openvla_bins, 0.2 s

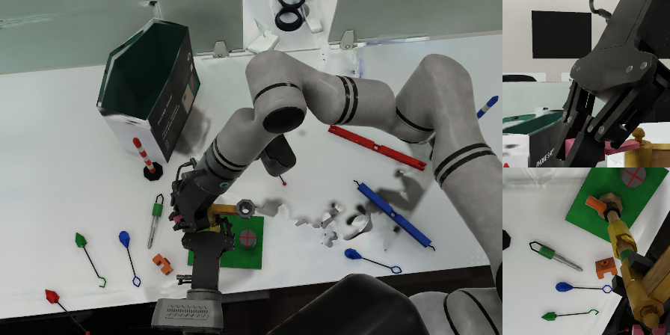R -118 85 753, -46 52 72, 45 84 -32, 14. L -71 80 806, 3 -90 43, 100 3 -1, 22. Camera 1017, 0 -36 -93

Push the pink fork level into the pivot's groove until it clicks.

130 127 129 128 128 128 0 127 127 127 129 128 127 0
